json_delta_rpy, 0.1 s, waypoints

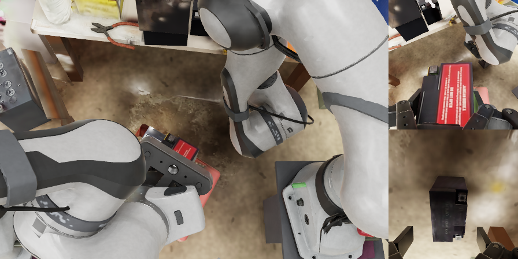R 250 -301 122, 1 -27 -96, 100 7 -1, 88. L 43 -3 510, 58 -23 -78, -52 -84 -14, 72. Camera -108 6 1216, 29 -7 -95, -2 -100 7

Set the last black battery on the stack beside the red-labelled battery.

{"right": {"position": {"x": 1.1, "y": 0.1, "z": -5.1}, "rotation": {"roll": -1.4, "pitch": -0.2, "yaw": -0.3}, "grip": 1.00}, "left": {"position": {"x": -0.7, "y": 0.2, "z": -3.7}, "rotation": {"roll": 0.6, "pitch": -0.1, "yaw": 0.1}, "grip": 0.37}}
